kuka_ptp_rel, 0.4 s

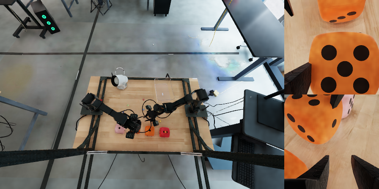R joints 11 105 46 26 -11 -8, -104 -10 93, -32 77 -54, 92 39 0, 27. L joints -24 108 83 -46 -6 -18, -182 76 115, -5 -33 -94, -99 15 0, 70. Camera -319 29 1056, 42 -1 -91, 2 -100 1

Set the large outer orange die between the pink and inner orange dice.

R: PTP_REL {A1 -8.79, A2 17.13, A3 26.89, A4 -15.81, A5 -10.61, A6 -9.60}
R: GRIP(26.7)
L: PTP_REL {A1 -2.28, A2 2.44, A3 -4.46, A4 5.95, A5 -2.68, A6 -6.19}
L: GRIP(65.2)
